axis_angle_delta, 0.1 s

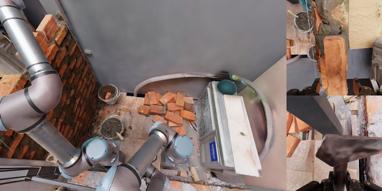R -82 -11 380, 26 -25 -93, -95 13 -29, 24. L 556 660 1119, 25 -1 -97, 17 99 3, 66. Camera -108 -19 1615, 49 0 -87, -2 -100 -1

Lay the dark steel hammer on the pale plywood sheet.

right position: -6.1 0.5 5.1; rotation: 0.77 -0.53 0.34 18.9; gripper: 0.0
left position: 0.0 0.0 0.0; gripper: 6.5
